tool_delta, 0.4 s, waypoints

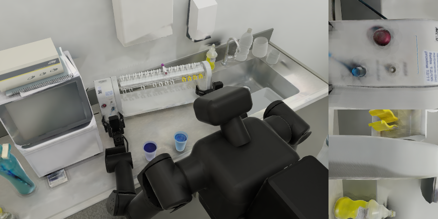R 231 1002 1136, -30 2 96, 96 1 30, 94. L -278 1028 914, -33 5 94, 94 0 33, 68. Camera 1100, 0 73 68, 100 0 0

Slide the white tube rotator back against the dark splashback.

R501501532504498500499 L502509507498500500498
